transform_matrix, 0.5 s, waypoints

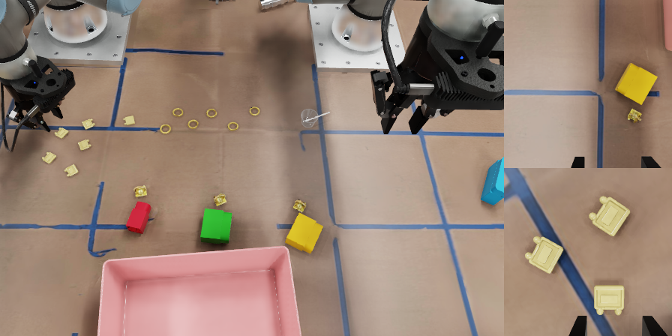R 325 -367 47, -1 0 -100, 88 -48 0, 36. L 537 258 346, 6 -1 -100, 1 -100 1, 36. Camera 866 16 804, -49 6 -87, 2 100 6
right matrix: 0.481 0.877 -0.005 0.325 0.877 -0.481 -0.001 -0.367 -0.003 -0.004 -1.000 0.047; gripper: 0.036
left matrix: 0.998 0.012 0.064 0.537 0.013 -1.000 -0.012 0.258 0.063 0.012 -0.998 0.346; gripper: 0.036

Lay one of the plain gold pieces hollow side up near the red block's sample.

right matrix: 0.479 0.878 -0.006 0.328 0.878 -0.479 0.000 -0.357 -0.003 -0.005 -1.000 0.011
